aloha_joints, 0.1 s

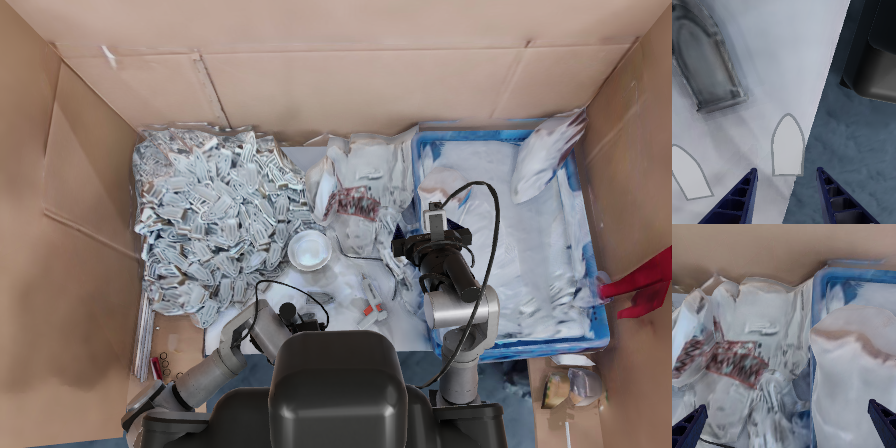R joints -11 -7 -7 -138 -14 86 -92, 445 -222 286, 82 12 -56, 14 -99 -1, 103. L joints -16 26 -43 -114 22 100 114, 215 128 35, 0 0 -100, -98 -22 0, 40. Camera 61 -31 1369, 34 0 -94, -3 -100 -1
[-0.286, 0.459, -0.750, -1.984, 0.380, 1.748, 1.983, 0.39, -0.196, -0.128, -0.119, -2.414, -0.245, 1.506, -1.604, 1.00]

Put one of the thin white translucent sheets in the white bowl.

[-0.293, 0.468, -0.760, -1.983, 0.390, 1.742, 1.971, 0.38, -0.196, -0.128, -0.119, -2.414, -0.245, 1.506, -1.604, 1.00]
